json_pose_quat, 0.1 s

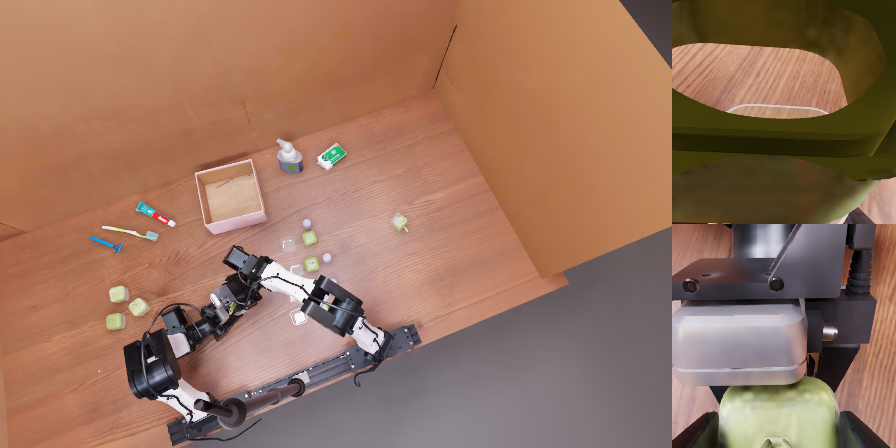R 276 109 97, -18 68 -71, 96 28 3, 46. L 269 119 12, 23 -89 -40, -97 -25 0, 43. Camera 3 -113 1429, 28 -11 -95, -37 -93 0
{"right": {"position": [0.276, 0.109, 0.097], "rotation": [0.298, -0.551, -0.742, -0.239], "gripper": 0.046}, "left": {"position": [0.269, 0.119, 0.012], "rotation": [0.336, 0.661, -0.512, 0.433], "gripper": 0.043}}

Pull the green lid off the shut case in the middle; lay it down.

{"right": {"position": [0.276, 0.105, 0.095], "rotation": [0.279, -0.570, -0.742, -0.217], "gripper": 0.042}, "left": {"position": [0.267, 0.124, 0.006], "rotation": [0.325, 0.674, -0.512, 0.422], "gripper": 0.032}}
